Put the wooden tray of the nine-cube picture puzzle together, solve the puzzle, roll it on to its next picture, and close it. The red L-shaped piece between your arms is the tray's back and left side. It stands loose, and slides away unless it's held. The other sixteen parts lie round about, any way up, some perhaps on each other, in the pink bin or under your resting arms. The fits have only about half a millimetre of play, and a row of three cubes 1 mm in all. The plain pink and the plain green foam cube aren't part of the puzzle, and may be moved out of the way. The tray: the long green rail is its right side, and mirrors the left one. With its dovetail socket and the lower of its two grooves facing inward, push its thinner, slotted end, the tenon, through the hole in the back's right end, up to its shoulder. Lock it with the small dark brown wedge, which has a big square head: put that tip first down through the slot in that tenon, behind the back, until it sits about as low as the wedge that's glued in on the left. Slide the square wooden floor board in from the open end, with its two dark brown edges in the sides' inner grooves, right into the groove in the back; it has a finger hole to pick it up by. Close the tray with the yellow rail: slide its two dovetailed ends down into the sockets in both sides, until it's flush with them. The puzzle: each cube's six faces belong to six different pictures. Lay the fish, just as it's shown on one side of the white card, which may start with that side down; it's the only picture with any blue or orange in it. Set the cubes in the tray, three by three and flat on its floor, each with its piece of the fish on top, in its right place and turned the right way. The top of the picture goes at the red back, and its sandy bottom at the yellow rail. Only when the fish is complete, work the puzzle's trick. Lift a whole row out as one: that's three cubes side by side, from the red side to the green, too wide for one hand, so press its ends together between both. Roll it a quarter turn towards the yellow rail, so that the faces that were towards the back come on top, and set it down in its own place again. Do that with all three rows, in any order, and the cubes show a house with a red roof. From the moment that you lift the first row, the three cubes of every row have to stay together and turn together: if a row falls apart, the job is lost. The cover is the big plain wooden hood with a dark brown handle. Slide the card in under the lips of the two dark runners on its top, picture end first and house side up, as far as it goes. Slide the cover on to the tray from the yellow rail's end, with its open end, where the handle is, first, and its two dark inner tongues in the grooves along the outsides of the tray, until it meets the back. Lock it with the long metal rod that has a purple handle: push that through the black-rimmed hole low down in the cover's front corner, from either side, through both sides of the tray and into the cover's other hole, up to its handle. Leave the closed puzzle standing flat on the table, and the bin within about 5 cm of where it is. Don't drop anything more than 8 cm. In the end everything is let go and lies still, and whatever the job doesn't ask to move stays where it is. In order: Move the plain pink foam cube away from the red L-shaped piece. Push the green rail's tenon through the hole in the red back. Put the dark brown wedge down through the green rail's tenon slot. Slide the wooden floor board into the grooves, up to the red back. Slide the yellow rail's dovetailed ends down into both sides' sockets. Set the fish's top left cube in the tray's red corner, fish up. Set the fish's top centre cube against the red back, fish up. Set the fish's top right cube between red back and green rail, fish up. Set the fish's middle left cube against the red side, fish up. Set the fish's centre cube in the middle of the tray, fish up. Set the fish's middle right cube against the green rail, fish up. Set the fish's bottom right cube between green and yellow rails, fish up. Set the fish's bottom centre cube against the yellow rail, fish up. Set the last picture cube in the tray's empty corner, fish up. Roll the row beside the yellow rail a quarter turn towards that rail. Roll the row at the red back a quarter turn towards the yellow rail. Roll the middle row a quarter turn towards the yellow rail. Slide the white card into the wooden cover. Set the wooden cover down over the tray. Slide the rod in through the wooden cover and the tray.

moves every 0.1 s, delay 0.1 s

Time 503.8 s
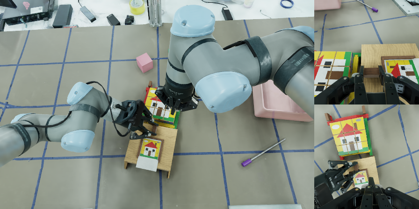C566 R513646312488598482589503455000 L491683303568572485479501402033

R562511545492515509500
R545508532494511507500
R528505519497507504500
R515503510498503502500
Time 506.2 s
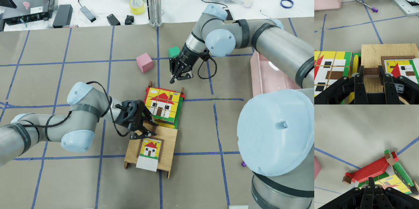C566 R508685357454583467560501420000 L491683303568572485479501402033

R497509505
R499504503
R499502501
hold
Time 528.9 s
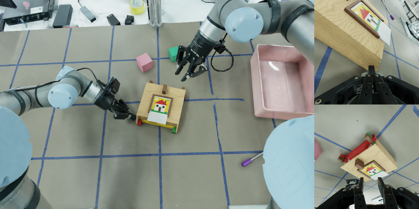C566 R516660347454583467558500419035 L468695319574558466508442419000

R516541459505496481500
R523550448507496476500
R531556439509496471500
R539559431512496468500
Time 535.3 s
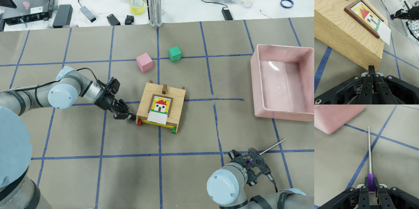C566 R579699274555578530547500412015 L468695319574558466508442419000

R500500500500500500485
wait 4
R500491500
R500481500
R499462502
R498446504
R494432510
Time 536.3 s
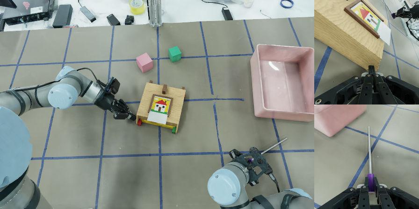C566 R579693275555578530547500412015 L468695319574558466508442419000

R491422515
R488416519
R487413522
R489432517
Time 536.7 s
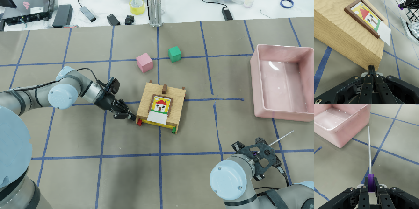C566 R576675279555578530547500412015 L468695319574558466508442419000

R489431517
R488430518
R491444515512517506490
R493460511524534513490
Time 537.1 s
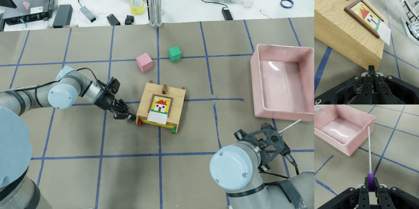C566 R573657284555578530543503410015 L468695319574558466508442419000

R496476506536550519490
R498488503543560523490
R499494501547565525490
R499497500548567526490
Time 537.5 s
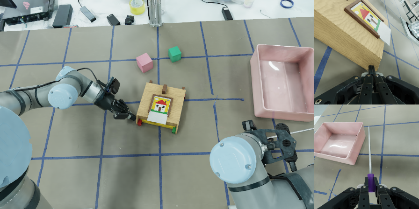C566 R573653285555578530504533406015 L468695319574558466508442419000

R500498500549569526490
R500499500550570527490
R500499500538554521490
R500499500527538515490
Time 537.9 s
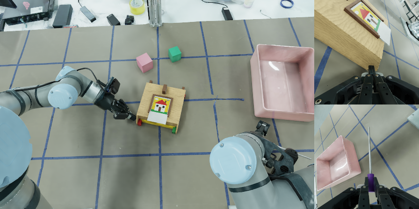C566 R573653285555578530445561442015 L468695319574558466508442419000

R500499500517523509490
R500500500509512505490
R500500500504506502490
R500500500502503501490
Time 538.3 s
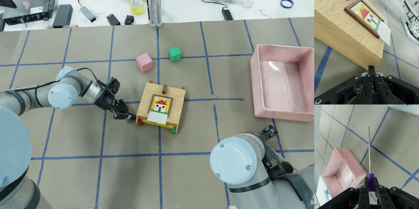C566 R573652285555578530435563458015 L468695319574558466508442419000

hold
hold
R500502500500502501490
R500505501499508506490
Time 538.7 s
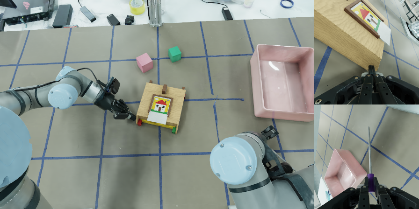C566 R573652285555578530434563459015 L468695319574558466508442419000

R499510502498518512490
R498515503497530520490
R497518504497541526490
R495517504496552531490
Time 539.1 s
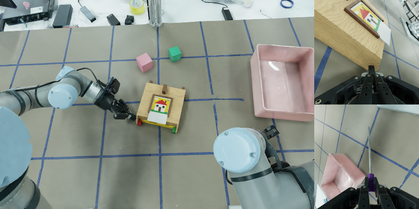C566 R572655285550584520421554470015 L468695319574558466508442419000

R493514505495560533490
R491508506494566533490
R489501507493567532490
R489495509492564528490
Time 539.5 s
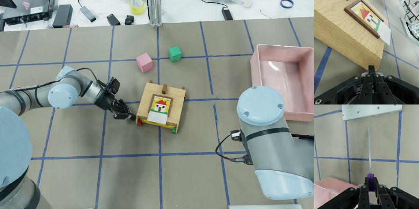C566 R570659286525597493405526520015 L468695319574558466508442419000

R489491510492556524490
R492491509493543518490
R494493506495528512490
R497495504497516507490
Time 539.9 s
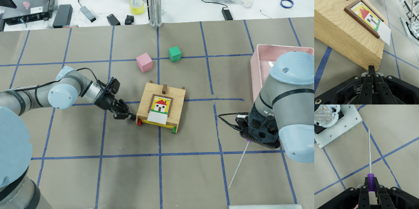C566 R568657289504598482417513554015 L468695319574558466508442419000

R498497502499508503490
R499499501499504501490
hold
hold
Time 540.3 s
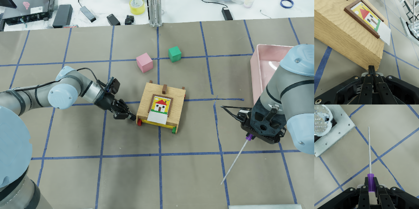C566 R568656289501598481419512558015 L468695319574558466508442419000

hold
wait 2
R499506500500504502490
R498522501500514507490
R496543503499529514490
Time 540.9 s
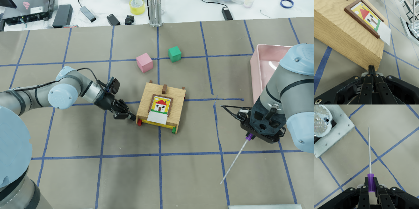C566 R568658289498598481422511562015 L468695319574558466508442419000

R493564504498546522490
R490578507497561530490
R488580510495572535490
R488573514495577538490
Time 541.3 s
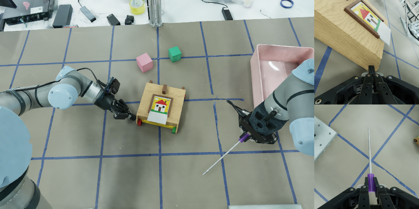C566 R565675291469594486456499590015 L468695319574558466508442419000

R489559516495575538490
R492543517495566535490
R495527514497551528490
R497515510498534519490
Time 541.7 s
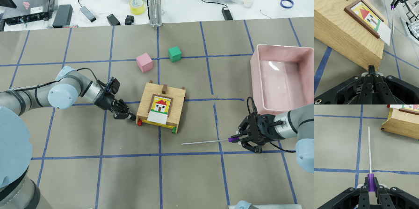C566 R563687294443582507508497600015 L468695319574558466508442419000

R499508506499520511490
R500504503500510506490
R500502502500505503490
hold
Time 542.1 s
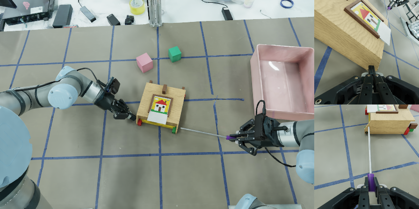C566 R563689296437576516524500597014 L468695319574558466508442419000

hold
hold
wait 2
R500507500
R500519500
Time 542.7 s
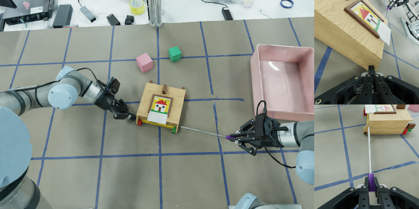C566 R563689296437576517525500597014 L468695319574558466508442419000

R500524499
R500521499
R500515499
R500509500
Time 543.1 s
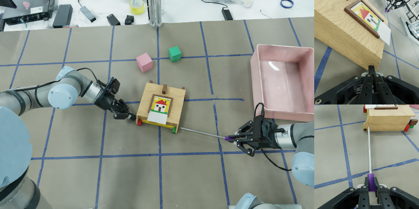C566 R563694296437576517525500597014 L468695319574558466508442419000

R500504500
R500502500
hold
hold
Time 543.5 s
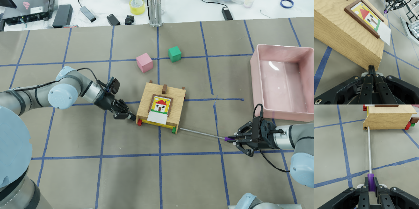C566 R563695296437576517525500597014 L468695319574558466508442419000

hold
R497504498
R492510493
R490513491
R491511492
R493508494
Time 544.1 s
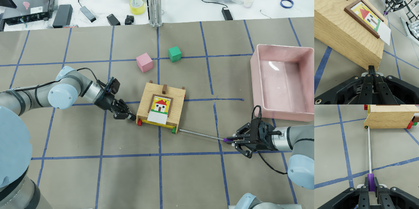C566 R562697294437576517525500597014 L468695319574558466508442419000

R496505497
R497502498
R498501499
hold
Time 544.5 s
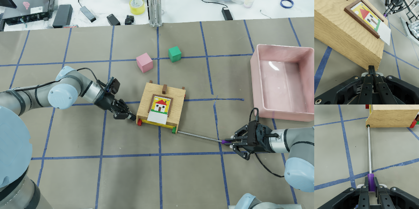C566 R561698294437576517525500597014 L468695319574558466508442419000

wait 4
R499500501
R498500501
R497500501
R496500502
R495500502
R495500502
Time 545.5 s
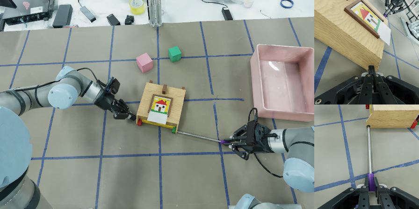C566 R559698294437576517525500597014 L468695319574558466508442419000

R495500502
R493500502
R492500502
R490500502
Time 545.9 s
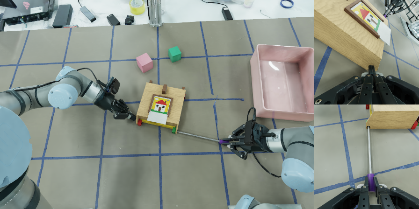C566 R558698294437576517525500597014 L468695319574558466508442419000

R489500503
R488500503
R488500503
R487500503
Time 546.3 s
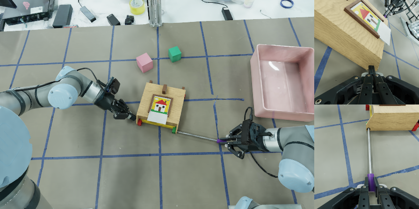C566 R555698295437576517525500597014 L468695319574558466508442419000

R486500503
R485500504
R485500504
R485500504
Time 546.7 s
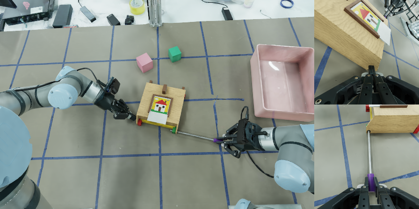C566 R552698296437576517525500597014 L468695319574558466508442419000

R485500504
R485500504
R485500504
R485499505
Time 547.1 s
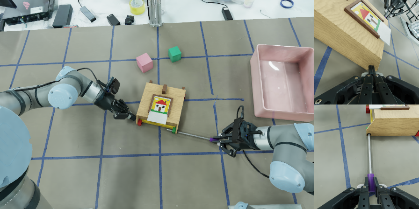C566 R548698297437576517525500597014 L468695319574558466508442419000

R485499505
R485499505
R485500505
R485500505
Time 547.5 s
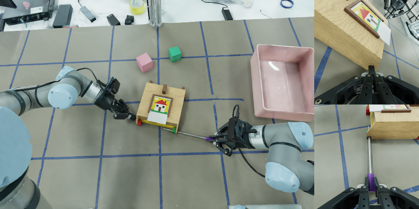C566 R544698297437576516525500597014 L468695319574558466508442419000

R485500505
R485500505
R485500505
R485500505
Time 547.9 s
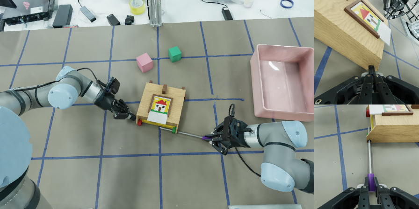C566 R541698298437576516525500597014 L468695319574558466508442419000

R485499505
R485499505
R484499505
R484500505
